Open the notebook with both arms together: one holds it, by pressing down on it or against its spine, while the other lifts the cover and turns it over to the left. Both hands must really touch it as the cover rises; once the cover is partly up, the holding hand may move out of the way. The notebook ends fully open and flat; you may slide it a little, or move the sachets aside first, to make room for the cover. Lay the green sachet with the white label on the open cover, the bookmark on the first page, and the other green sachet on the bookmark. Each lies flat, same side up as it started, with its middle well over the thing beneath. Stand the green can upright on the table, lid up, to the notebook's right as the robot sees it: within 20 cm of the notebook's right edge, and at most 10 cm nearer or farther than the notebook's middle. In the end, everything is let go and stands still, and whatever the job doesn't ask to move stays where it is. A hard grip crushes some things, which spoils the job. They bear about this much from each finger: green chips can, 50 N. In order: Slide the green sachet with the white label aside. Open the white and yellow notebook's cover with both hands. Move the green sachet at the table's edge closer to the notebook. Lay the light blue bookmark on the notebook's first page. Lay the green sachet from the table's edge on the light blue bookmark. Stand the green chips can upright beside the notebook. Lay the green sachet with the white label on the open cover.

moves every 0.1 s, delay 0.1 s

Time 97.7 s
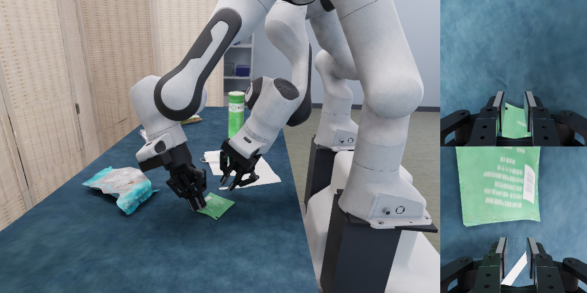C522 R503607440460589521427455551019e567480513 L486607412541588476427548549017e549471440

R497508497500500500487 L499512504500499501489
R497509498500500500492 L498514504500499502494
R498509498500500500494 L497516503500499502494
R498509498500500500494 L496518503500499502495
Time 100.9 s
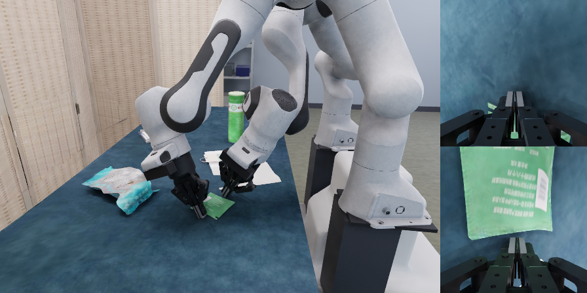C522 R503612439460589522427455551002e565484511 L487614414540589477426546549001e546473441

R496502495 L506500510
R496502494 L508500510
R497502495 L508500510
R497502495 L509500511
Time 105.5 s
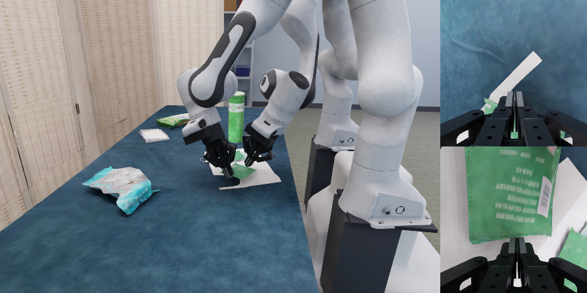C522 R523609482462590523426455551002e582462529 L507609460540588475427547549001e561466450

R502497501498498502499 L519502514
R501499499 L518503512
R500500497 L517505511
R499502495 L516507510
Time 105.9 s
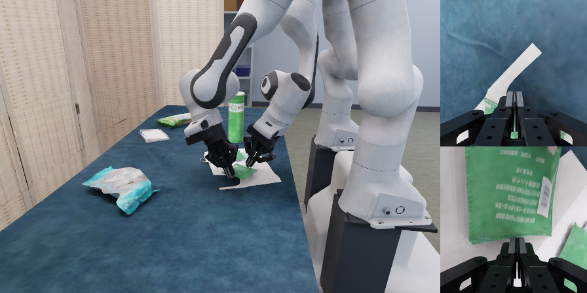C522 R524610483461589523426455550002e582462529 L508610461540588476426547549001e561466450

R499501495 L515506509
R498500494 L515505509
R497498493 L514503509
R496496493 L514501509
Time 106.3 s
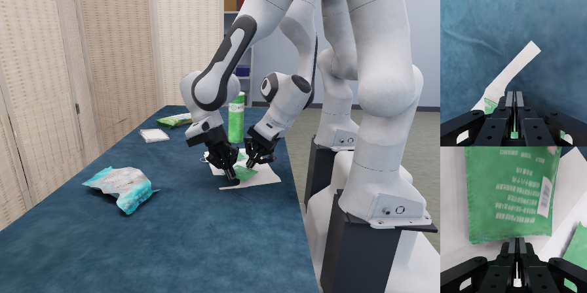C522 R524611483461589523426455550002e581463529 L509611461540588476426547549001e560466451

R496496492 L514500509
R496496492 L514500509
R496496492 L514500509
R496496492 L514500509
R496496492 L514500509
R496496492 L514500509
R496496492 L514500509
R496496492 L514500509
R499496498 L510500503
R503496503 L506500498
R507496509 L503500492
R510495514 L499500487
R513490518 L497495484
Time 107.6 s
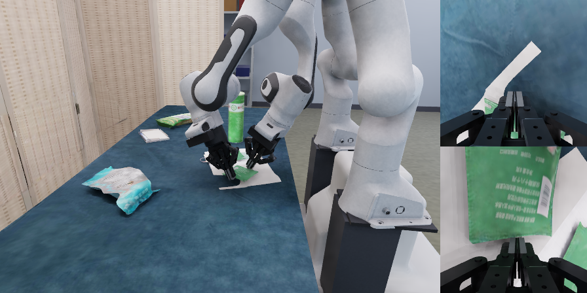C522 R524611483460589521426455550002e581463529 L509611461540588477426547548001e560466451

R516485523 L494490481
R518473526 L493478481
R517461527 L493466482
R513456525502501501514 L496461483500502499514
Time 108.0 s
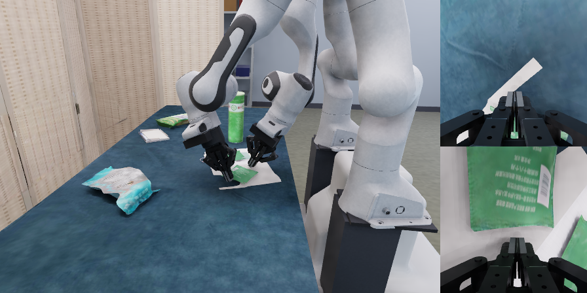C522 R526609486461590519426456551002e586460531 L506610457541588478425547547001e560466449

R510456523502501501513 L498459483500503500513
R509460520502501501527 L500460482500504500526
R510466519502501500514 L501463480500504500514
R510470518502501499527 L502465479499504500527
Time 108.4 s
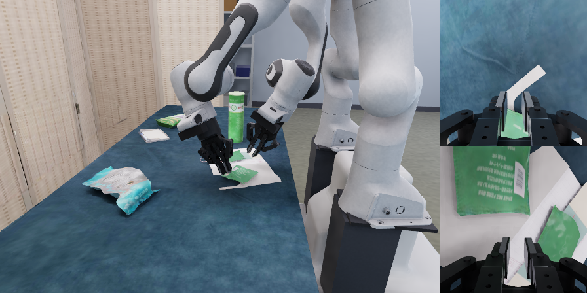C522 R526598488459589520427455551028e595456534 L503601455541589479424546546028e563463446

R510472518502500498515 L502466478499504500515
R509472518502500499540 L503466478499505499540
R509472518502500499540 L502466478499505499540
R509472518502501499540 L502466479499505499540
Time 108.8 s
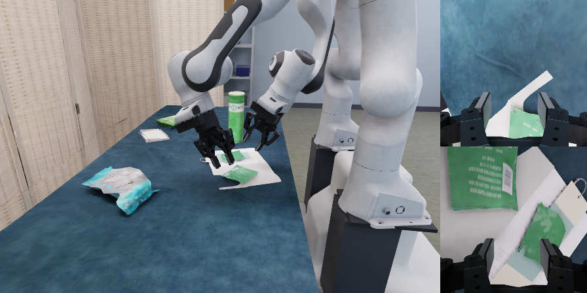C522 R525592489459589519426455551057e603454537 L502595452541589479424546546057e566461443

R509472519502501499528 L501466479499504500528
R509472519502501499515 L502466479499504500516
R509472520 L502466478499504500500
R510479519503501499500 L504473481499504500500
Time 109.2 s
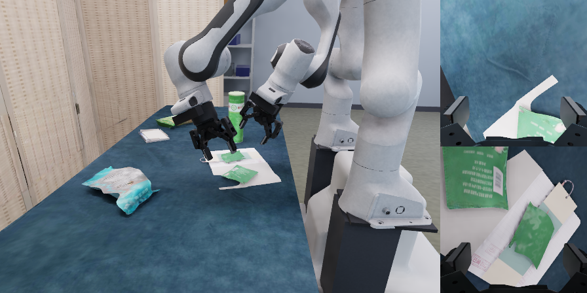C522 R524585489460590518426456551085e609452539 L501588448541589479424546546085e569459440

R511486519503501499500 L505480484499504500500
R513492517503501499500 L506486487499505499500
R514496516503502498500 L507490488499505499500
R514498515503502498500 L507491489499505499500
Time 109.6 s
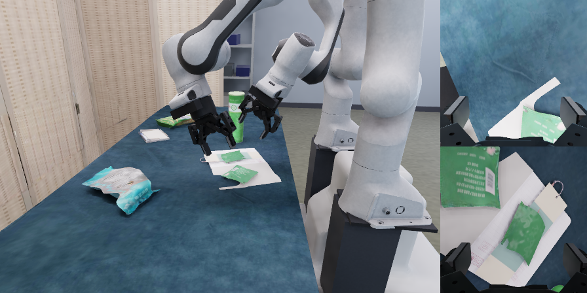C522 R524582490459589518426455551085e613452540 L501585447541589479424546547085e570458438

R513497515503502498500 L507491489499505499500
R513497515503501498500 L507491489499504499500
R513497515503501498500 L507491489499504499500
R513497514503501498500 L507491489498504499500
R513497514503502498500 L507491489499504499500
R512496514503502498500 L506491489499504499500
R512496514503502498500 L506491489499504500500
R512496514503501498500 L506491489499504500500
R512496514503501499500 L506491489499504500500
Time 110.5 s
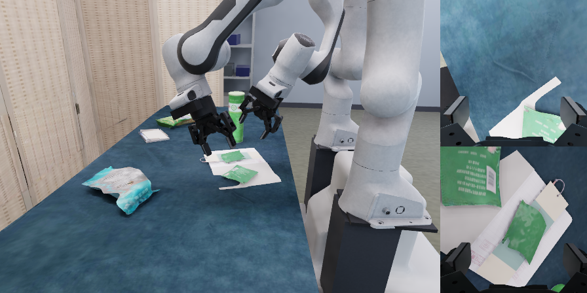C522 R524582490459589518426455551085e613452540 L501585447541589479424546547085e570458438

R512496514503501499500 L506491489499504500500
R512496514503501499500 L506491489499504500500
R512496514503501499500 L507492490499504499500
R512496514503501499500 L507494493
R511496513503501499500 L507497497
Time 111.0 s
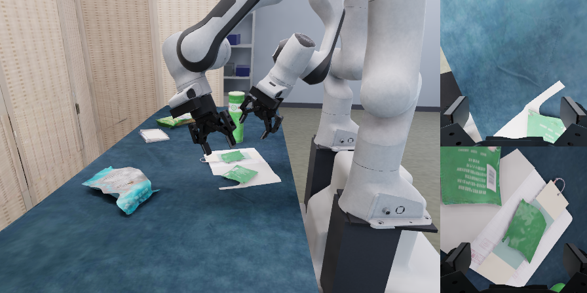C522 R525583491460589520426455550085e614452540 L501583445541588477426547548085e571457437

R508495509 L505499499
R504495505 L505500499
R502497502 L504501499
L504501499
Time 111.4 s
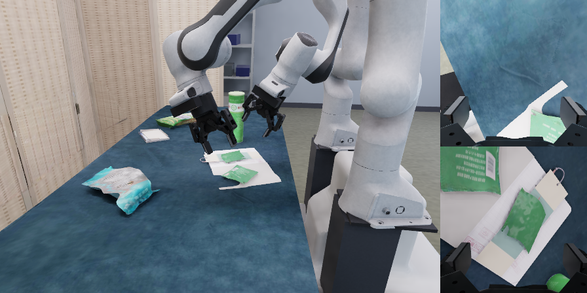C522 R527581494459589521426454550085e617451541 L501583445541588477426547549085e572457437

L504501499
L504501499
L504500499
L504500500
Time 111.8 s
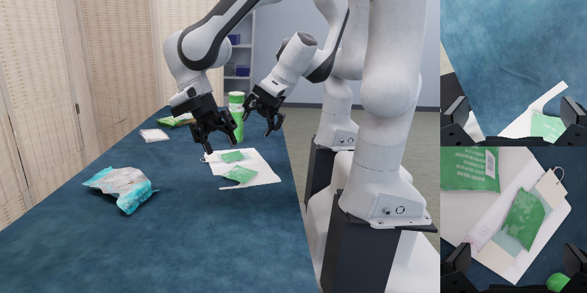C522 R527581494460589521426455550085e617451541 L502583444541588477426547549085e572457437

L503500500
hold
hold
hold
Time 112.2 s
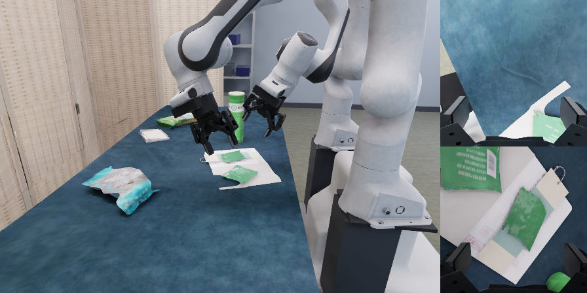C522 R528581494460589522426455550085e617451541 L502583444541588477427547549085e572457437

hold
hold
hold
hold
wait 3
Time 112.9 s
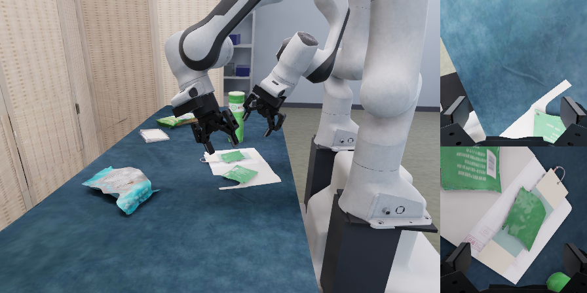C522 R527581494460589522426455550085e617451541 L503583445541588477427547549085e573457437

hold
hold
hold
hold
